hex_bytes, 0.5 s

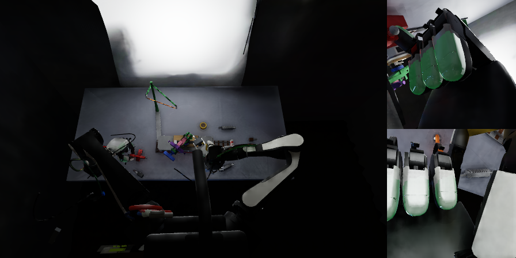R 94 1066 447, 40 45 80, 27 -89 36, 42, tips 30 100 70, 34 34 78, 15 70 -3, 30 67 -19, 44 66 -31. L -293 1165 437, 50 86 -7, 14 0 99, 12, tips 9 -92 84, 7 -54 87, 16 -80 19, 36 -79 13, 54 -79 7. Camera 1203, 2 89 46, 100 -2 0

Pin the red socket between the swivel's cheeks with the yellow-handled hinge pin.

800800800800800800FFF8008008008008008008008008008008008008008008007A280B764800800800FFF800800800800800800800800800800800800800800800
